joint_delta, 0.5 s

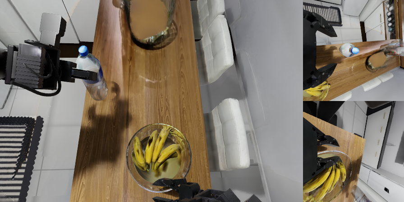R joints 26 -53 13 -153 5 31 50, 214 -40 79, 13 75 -65, 98 0 20, 42. L joints -98 45 -73 -76 148 69 69, 581 221 282, 44 -9 -89, -17 -98 1, 103. Camera 233 11 859, 40 -5 -92, -3 -100 4

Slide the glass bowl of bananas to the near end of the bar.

R572517220450370504625501 L500500500500500500500499
